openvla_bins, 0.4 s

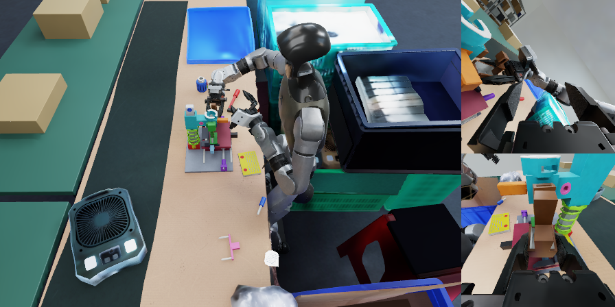R -64 -141 1179, -11 94 -31, -99 -10 7, 34. L 27 -193 1098, -50 -77 40, 55 -64 -54, 69. Camera 948, 0 -61 -79

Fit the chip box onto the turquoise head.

128 132 124 132 122 119 0 128 128 128 128 128 128 217
